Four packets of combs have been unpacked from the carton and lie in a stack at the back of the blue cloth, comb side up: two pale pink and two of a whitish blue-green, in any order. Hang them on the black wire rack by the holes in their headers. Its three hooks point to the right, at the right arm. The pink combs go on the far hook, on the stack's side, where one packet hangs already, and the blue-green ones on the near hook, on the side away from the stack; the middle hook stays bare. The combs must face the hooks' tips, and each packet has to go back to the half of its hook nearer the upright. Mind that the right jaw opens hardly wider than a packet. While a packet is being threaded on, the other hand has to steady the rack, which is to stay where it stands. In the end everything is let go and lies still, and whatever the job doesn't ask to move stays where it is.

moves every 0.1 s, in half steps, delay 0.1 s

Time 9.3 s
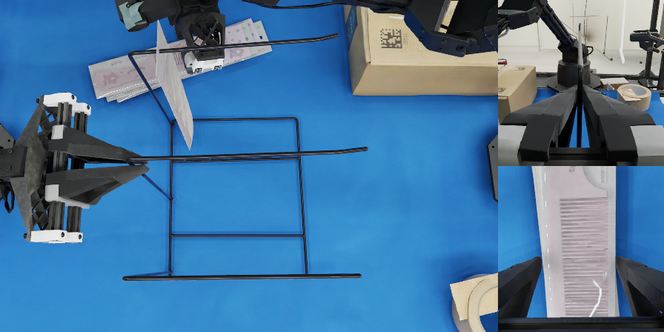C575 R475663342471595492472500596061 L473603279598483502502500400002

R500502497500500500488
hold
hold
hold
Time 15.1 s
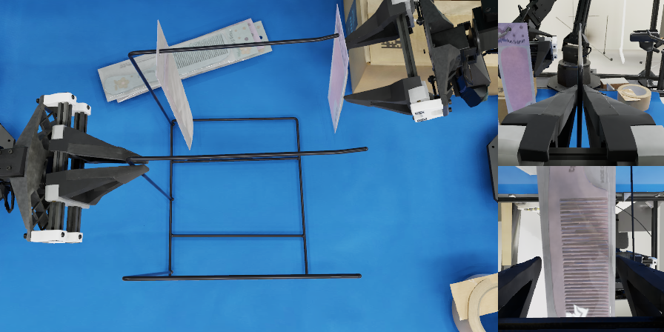C575 R529620312410543492509500400061 L473603279598483502502500400002

R498496504
R498496501
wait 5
R499498498
R497498500
R496498498
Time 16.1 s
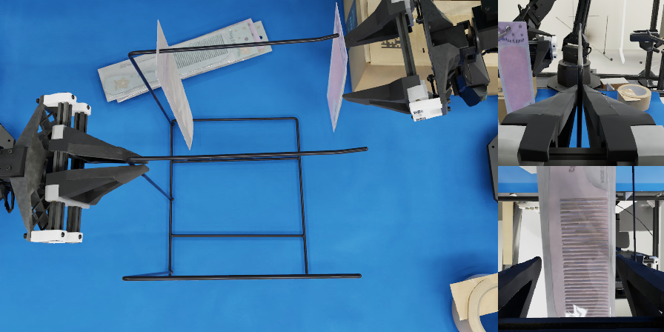C575 R528620312410543492509501400061 L473603279598483502502500400002

R497498500
R496500498
R494500499
R494504499
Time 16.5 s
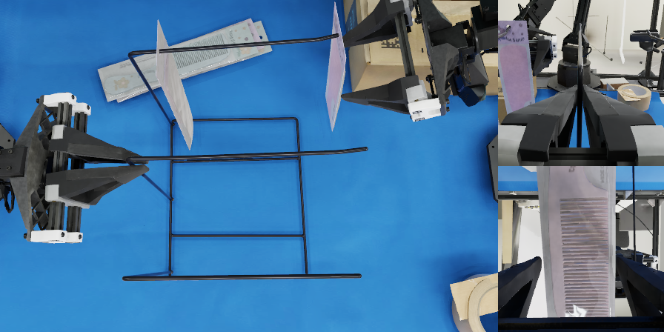C575 R528619312410543493509501400061 L473603279598483502502500400002

R494506499
R494506499
R493506498
R492506496
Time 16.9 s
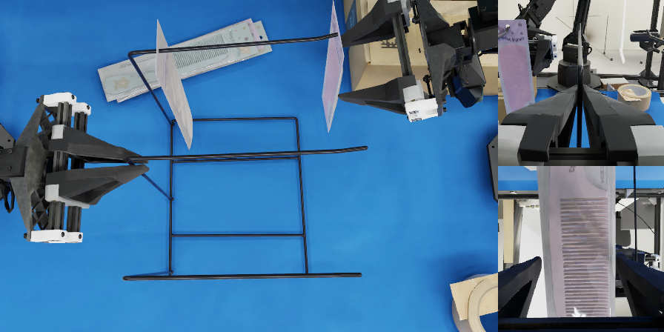C575 R527619312410542493508500400061 L473603279598483502502500400002

R493504498
R496506498
hold
hold
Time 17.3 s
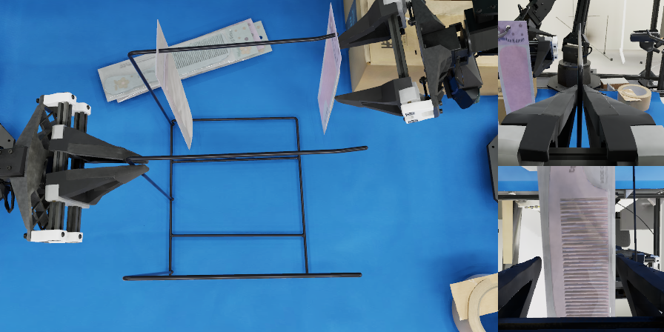C575 R526619311410543493508500400061 L473603279598483502502500400002

hold
R500504503
R501504504
R498504504
R498502504
R497502502
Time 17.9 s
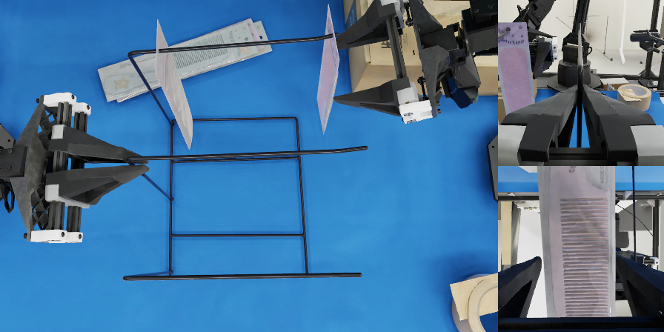C575 R526620311410543492509501400061 L473603279598483502502500400002

R496504501
R497504500
hold
hold
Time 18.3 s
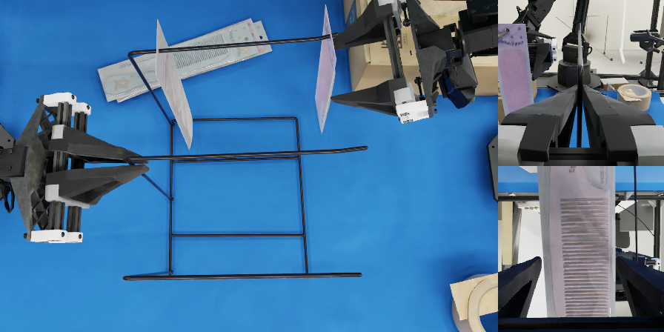C575 R525620312410543493509501400061 L473603279598483502502500400002

hold
hold
R492504499
R482504496
R472500496
